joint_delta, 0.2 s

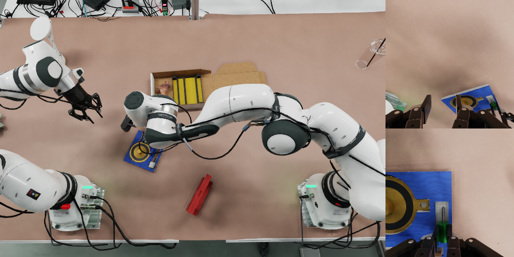R joints 54 67 31 -56 -32 115 15, 244 202 27, -1 -1 -100, 93 -37 -1, 16. L joints -30 -8 26 -154 -18 124 -30, 293 442 131, -40 -31 -86, 64 -77 -1, 40. Camera -91 14 1037, 34 1 -94, 0 -100 -1

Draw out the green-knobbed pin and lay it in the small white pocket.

R506508497508497502502485 L500500500500500500500499
